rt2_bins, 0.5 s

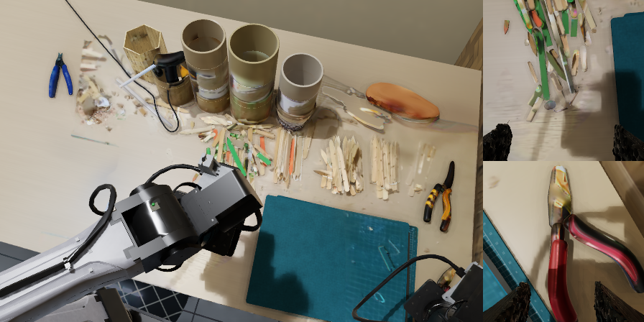R 225 -310 36, 36 -18 -91, -46 -89 0, 48. L 213 109 149, 36 1 -93, 0 -100 -1, 70. Camera 60 2 802, 38 13 -91, 33 -94 0

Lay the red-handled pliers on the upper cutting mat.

0 128 128 118 128 128 128 125 128 128 128 128 128 128 66
